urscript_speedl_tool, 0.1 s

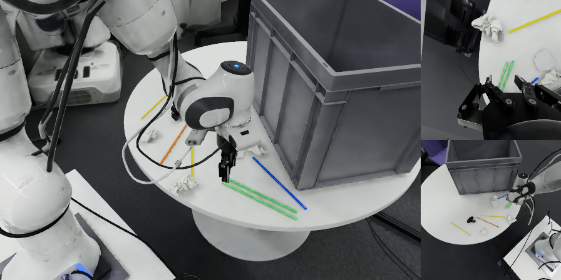R 48 672 584, 0 100 0, 32 0 95, 62. Camera 773, -1 68 73, 100 1 0

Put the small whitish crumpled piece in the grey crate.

speedl(in_tool([0.261, -0.047, 0.004, 0.01, 0.01, -0.63]), a=5)
rq_move(0)
